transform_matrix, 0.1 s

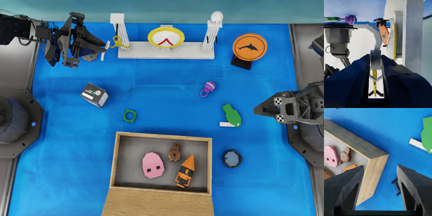R 6 -223 205, 14 60 -79, 28 -79 -55, 37. L 218 186 95, 1 -89 -46, 100 1 0, 11. Camera -137 -2 687, 28 1 -96, 2 -100 -1
right matrix: 0.950 0.281 0.137 0.006 0.146 -0.786 0.601 -0.223 0.276 -0.551 -0.787 0.205; gripper: 0.037
left matrix: -0.003 1.000 0.013 0.218 0.457 0.013 -0.890 0.186 -0.890 0.003 -0.457 0.095; gripper: 0.011

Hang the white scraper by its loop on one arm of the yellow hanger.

right matrix: 0.950 0.279 0.137 0.006 0.144 -0.786 0.601 -0.222 0.275 -0.551 -0.787 0.205
left matrix: -0.008 1.000 0.014 0.218 0.457 0.016 -0.890 0.182 -0.890 0.000 -0.457 0.093; gripper: 0.000
